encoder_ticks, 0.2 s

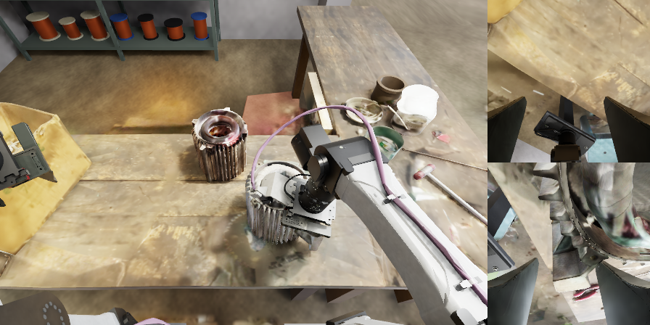R joints 16 81 75 -78 -4 -59, 233 -181 174, 8 9 -99, 97 -24 5, 64. L joints 36 85 107 -82 1 0, 239 398 308, 42 27 -87, 57 -82 2, 87. Camera 0 -18 707, 60 0 -80, 0 -100 0
2235,2975,2905,1159,2005,1373,64,2455,3017,3267,1113,2064,2053,87

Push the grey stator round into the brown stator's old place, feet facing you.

2303,2965,2884,1139,1886,1492,61,2455,3017,3267,1113,2064,2053,87
